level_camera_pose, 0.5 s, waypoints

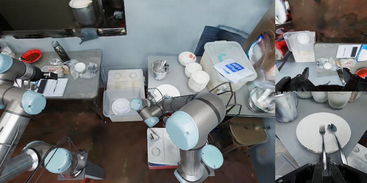R 117 1018 544, 46 79 40, 66 0 -75, 13. L -498 630 504, -3 88 48, -100 -3 -2, 88. Camera 1054, -1 84 55, 100 2 0
R529754386546579540566500425013 L375658376497588548400497498088

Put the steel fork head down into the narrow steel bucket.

R535719404518591538591499458000
